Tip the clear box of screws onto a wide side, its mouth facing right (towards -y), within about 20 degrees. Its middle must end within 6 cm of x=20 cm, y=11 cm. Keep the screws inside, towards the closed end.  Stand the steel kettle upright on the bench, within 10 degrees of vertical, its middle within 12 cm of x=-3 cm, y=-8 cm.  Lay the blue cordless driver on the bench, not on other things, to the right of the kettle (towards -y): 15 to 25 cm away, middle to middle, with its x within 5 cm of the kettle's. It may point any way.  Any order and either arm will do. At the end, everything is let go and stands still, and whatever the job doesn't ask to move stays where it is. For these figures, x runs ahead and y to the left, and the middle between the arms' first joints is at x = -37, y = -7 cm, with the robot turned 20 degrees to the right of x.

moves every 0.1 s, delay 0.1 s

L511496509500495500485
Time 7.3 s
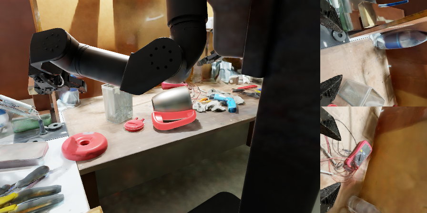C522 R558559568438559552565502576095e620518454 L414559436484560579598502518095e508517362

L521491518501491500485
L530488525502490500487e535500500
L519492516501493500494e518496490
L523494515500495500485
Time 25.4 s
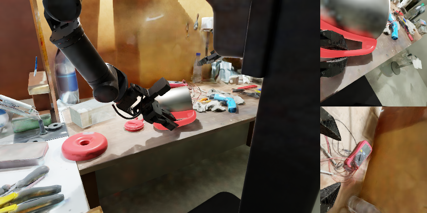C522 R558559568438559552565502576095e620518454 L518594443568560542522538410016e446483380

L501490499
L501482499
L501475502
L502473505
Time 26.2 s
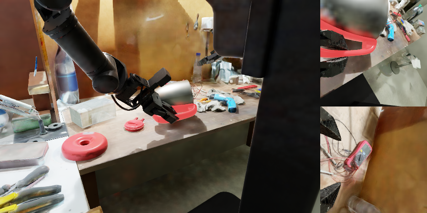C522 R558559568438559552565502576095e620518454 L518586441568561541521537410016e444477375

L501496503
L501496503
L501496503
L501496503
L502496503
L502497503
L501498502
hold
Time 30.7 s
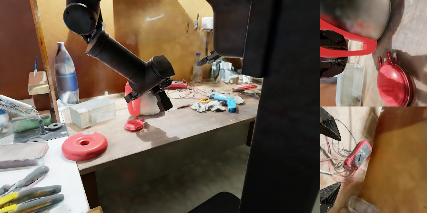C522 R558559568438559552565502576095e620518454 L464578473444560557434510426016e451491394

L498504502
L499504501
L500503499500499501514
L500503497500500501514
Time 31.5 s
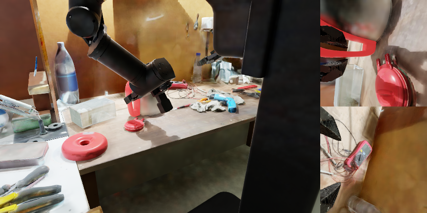C522 R558559568438559552565502576095e620518454 L465579474445559558434511426028e453492394

L498501497
L498501497
L497501497
L497501497
L498501497
L498502498
L498502498
L498502497
L498501497
L498501497
R507505487499499498490 L501498494
R513510475499498495490 L504495490
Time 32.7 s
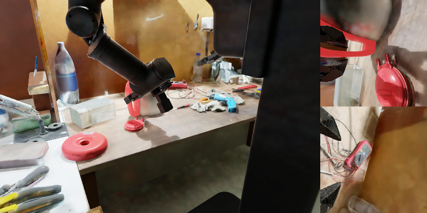C522 R558559568438559552565501576094e621518454 L465579474445560558434511426028e452492394

R518515467498498493492 L507494488
R512512476498498495500e530491490 L504496491
R512511476498498496490e534488492 L504496491
R518513472499497493490 L505494489
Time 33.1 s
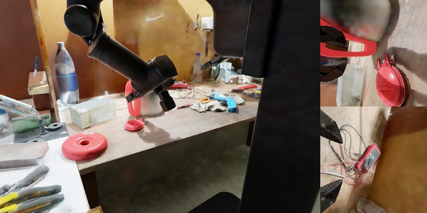C522 R563562558441563550564499577085e629516447 L467576471445560558434511426028e452492393

R519516466498497493492 L507494488
R512511475498498495500 L505497491
R512510476498498495492e523487491 L505497490
R514511472498498495493e527484489 L506495488
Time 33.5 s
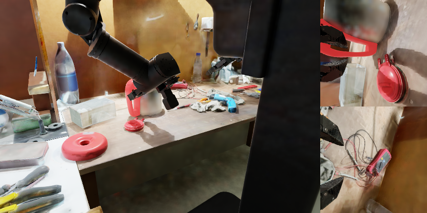C522 R568567548444569547561496579075e637512442 L470573469444559558434511426028e451491392

R520516467498497493494 L507495487
R513512475498498495500 L504497490
R512511475498498495500 L503495492e501502490
R514511472499498495500e519484488 L503491492e500501488
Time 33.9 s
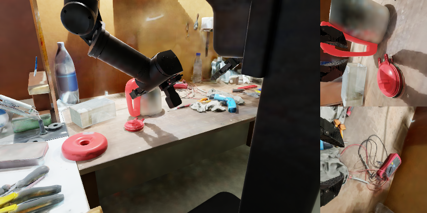C522 R574571538448574544558493581069e645506437 L473570466445559558433510426028e451491390

R517514468498498494500e522481487 L503490491
R514511475498497495500 L502493493
R510508479498498496493 L500493495
R509507482499498496493 L499492497
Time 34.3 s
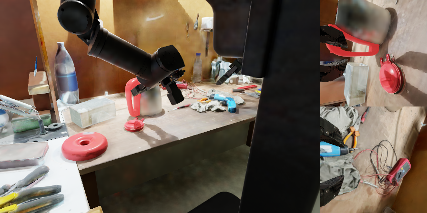C522 R579575528452578541556491582069e651501433 L474567464445560558434510426029e450490387

R508507482499499497495 L499492497
R507506486499499498500 L499494497e500500490
R506505488499499498500e509491499 L498495497e501501489
R505504491e509492502 L498497496
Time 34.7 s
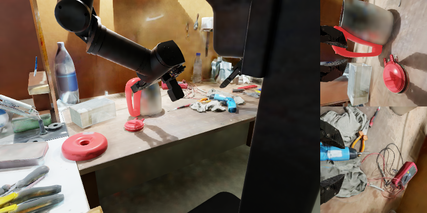C522 R583578522455580540554490583063e653498430 L474563464445559558433510426029e450489386

R503503492499499498500 L499498497
R503503493 L499498497
R502501494 L498498497
R503502495500499499500 L498498497
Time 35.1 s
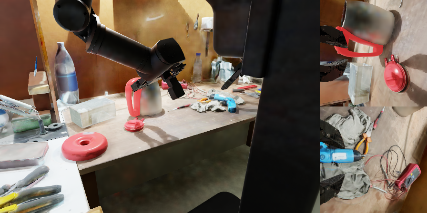C522 R584579520456581538554490584063e656496430 L474562464445560558433510426029e449488384

R503502495 L498498497e502502492
R502501496 L498499498e503503491
R501501497 L498501497
L499502497
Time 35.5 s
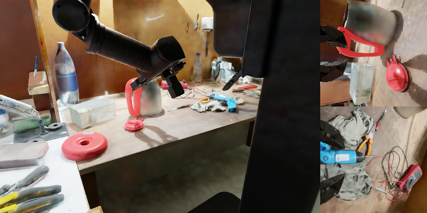C522 R585579518456581538553489584063e656495429 L474560464445559558433510426029e450488382

Re503499503 L499502497
Re503499503 L499502497
L499502497
L499502497
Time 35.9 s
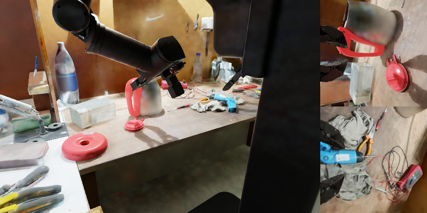C522 R585580518456581538553489584063e657494429 L474560464445560558433510426029e450489382

L499502497
L499501498
hold
hold
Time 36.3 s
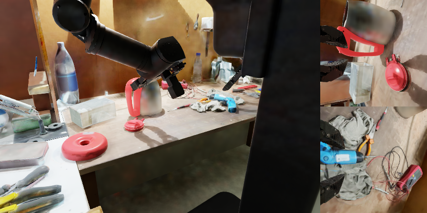C522 R585580518456581538553489584063e657495430 L474561464444560558434510426029e450489382

R493511500501497498493
R486522500501495497493
R486525501500496499494
R491523504
R495523505
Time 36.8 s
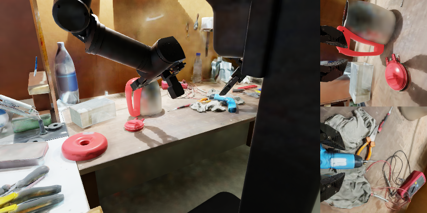C522 R580587518456582537548488587057e655497434 L474561464444560558434510426029e450489381

R495524504
R496514503500501500460
R499505501500501499460
R502502500500501499460
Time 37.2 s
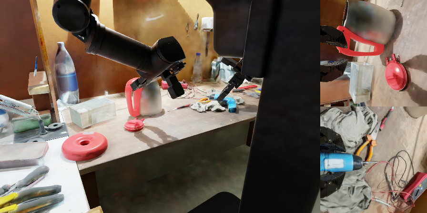C522 R578593519455582537548487587049e653500436 L474561464444560558434510426029e450489381

R503502501500500499460
R503502501500500499460
R503502501500500499460
R503484501
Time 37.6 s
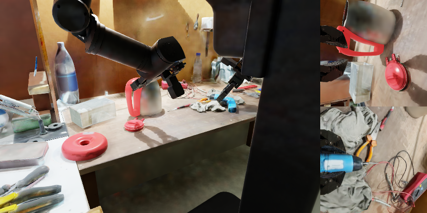C522 R578594519456582537548487587041e653500436 L474561464444560558434510426029e450489381

R503467501
R499454504
R498453504
R499471503
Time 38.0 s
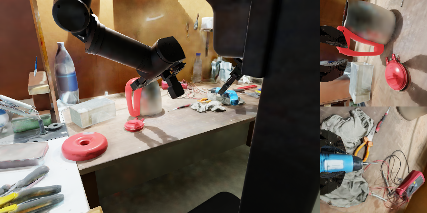C522 R579582518457583536549488587041e655498435 L474561464444560558434510426029e450489381

R498488503
hold
R499498501
R499498501
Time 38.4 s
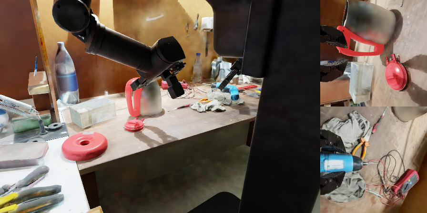C522 R579577519457582537548487587041e656497435 L474561464444560558434510426029e450489381

R499498501
R499498502
R499498502
R499498502
R499498502
R499498502
R499499502
R499499502
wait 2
R485499504500499500490
R471500507500497500490
R460498509500496501490
R475498508
R474497508500498501490
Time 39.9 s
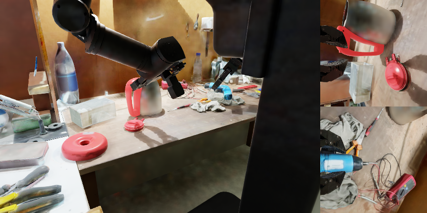C522 R569577520456583534546488588041e652502442 L474561464444560558434510426029e450489381

R470500508500497499490
R460498510500496500490
R473497509
R474498509501498501490
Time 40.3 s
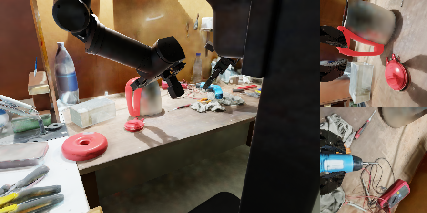C522 R559578522455584532543489590041e646507449 L474561464444560558434510426029e450489381

R470501507500497500490
R461500508499496500490
R474498508
R473498508
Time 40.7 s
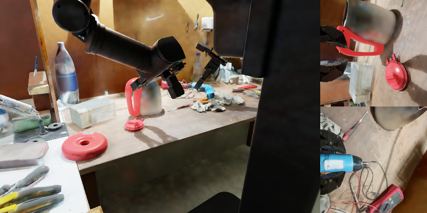C522 R547578525454584529539489592041e638512458 L474561464444560558434510426029e450489381

R469502507500498500490
R459500507500497501490
R474498507
R474499507500499500490
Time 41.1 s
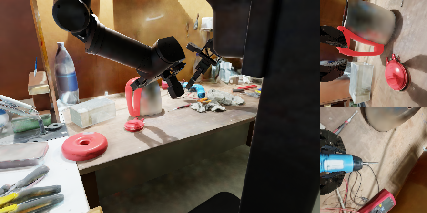C522 R535579527453584528536490593041e628514465 L474561464444560558434510426029e450489381

R470503508
R459501509500498501490
R473499506
R474499506
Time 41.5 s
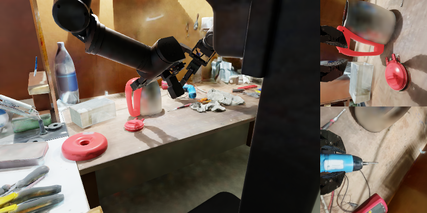C522 R524580529453584526534490593041e618516470 L474561464444560558434510426029e450489381

R469503507500499500490
R460502507500498500490
R473499506
R473501506500499501490
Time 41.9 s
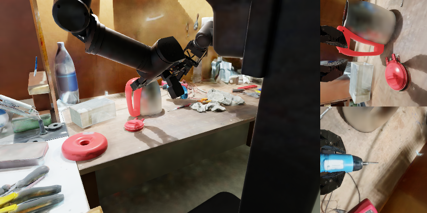C522 R513581531453585525533490594041e609516474 L474561464444560558434510426029e450489381

R471508507e477495514
R469508506500498500490e477494515
R482511506
R492515503
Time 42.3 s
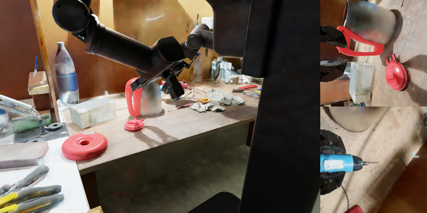C522 R503585533452584524531491595041e601515478 L474561464444560558434510426029e450489381

R498518499
R498515499
R498512499e501498506
R499510499e503497508
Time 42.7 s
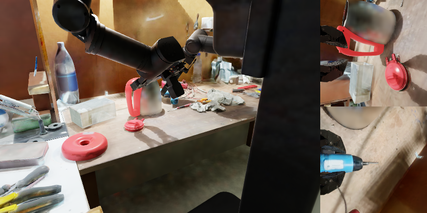C522 R502591533452584524531491595041e599514478 L474561464444560558434510426029e450489381

R500507502
R501506503
R499507501
R499507500
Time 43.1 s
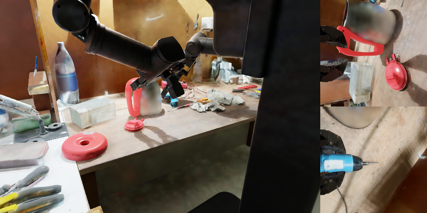C522 R502594534452585524531490595041e600514480 L474561464444560558434510426029e450489381

R499504500e502497507
R500503500e503497507
R502502501
R502502501
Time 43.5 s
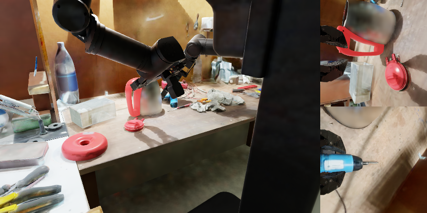C522 R501595533452584524531491595041e600513481 L474561464444560558434510426029e450489381

R502502501
R502502501
R502502501
R502502501
R502502501
R502502501
R502501500
R502501500
R502501500
R502501500
R502502500500500500522
R502502500500500500522
R502501500500500500520
R501501498499500500509
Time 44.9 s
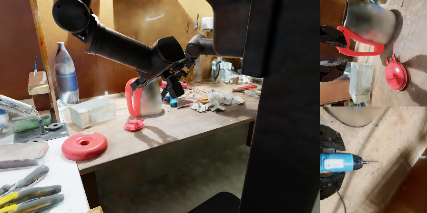C522 R501595534452584525531490595053e600513482 L474561464444560558434510426029e450489381

R501501498
R501501497
R501501497
R501501497
R500477497499500500510
R500453497499500500510
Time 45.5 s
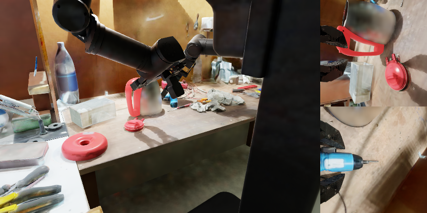C522 R502594534452585524531490595062e600513482 L474561464444560558434510426029e450489381

R495438502501500501517
R495436502501500501512
R494460502501499502508
R495483502
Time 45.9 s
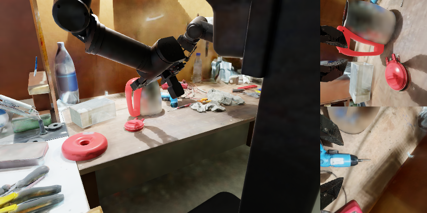C522 R502574534453585525531490594078e601512485 L474561464444560558434510426029e450489381

hold
R499500498
R499500498
R499500498
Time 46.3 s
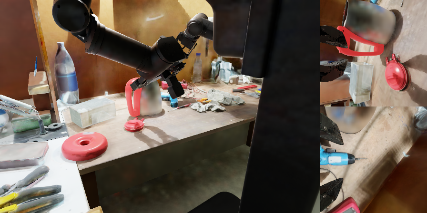C522 R502571534452584525531490594080e601511486 L474561464444560558434510426029e450489381

R499500498
R499500498
R499500498
hold
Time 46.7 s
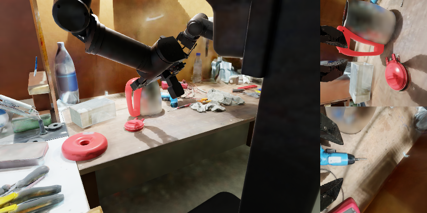C522 R502571534452584525531490595080e601511486 L474561464444560558434510426029e450489381

hold
hold
hold
hold
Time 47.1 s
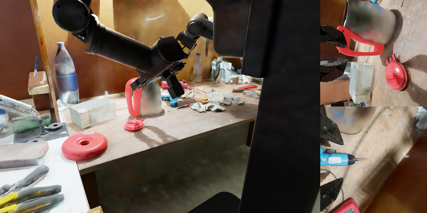C522 R502571534452584525531490595080e601511486 L474561464444560558434510426029e450489381

hold
hold
hold
hold
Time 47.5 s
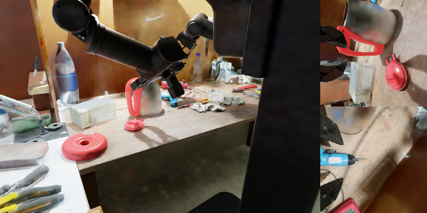C522 R502571534452584524531490595080e601511486 L474561464444560558434510426029e450489381

done
